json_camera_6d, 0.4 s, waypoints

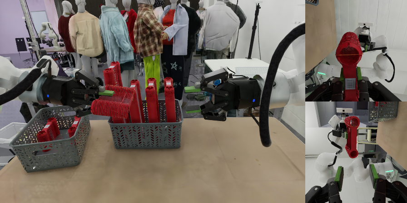R 92 -3 472, -99 11 10, 15 87 47, 48. L -119 -8 501, 99 15 3, 15 -90 -42, 20. Camera 507, -5 -90 -42
{"right": {"position": [0.092, -0.003, 0.472], "rotation": [0.036, -0.479, 0.877, 0.145, 0.871, 0.469], "gripper": 0.048}, "left": {"position": [-0.119, -0.008, 0.501], "rotation": [0.031, -0.417, 0.908, 0.148, -0.897, -0.417], "gripper": 0.020}}

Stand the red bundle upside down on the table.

{"right": {"position": [0.047, -0.010, 0.466], "rotation": [0.052, -0.427, 0.903, 0.058, 0.904, 0.424], "gripper": 0.049}, "left": {"position": [-0.043, -0.010, 0.478], "rotation": [0.051, -0.429, 0.902, -0.061, -0.903, -0.426], "gripper": 0.000}}
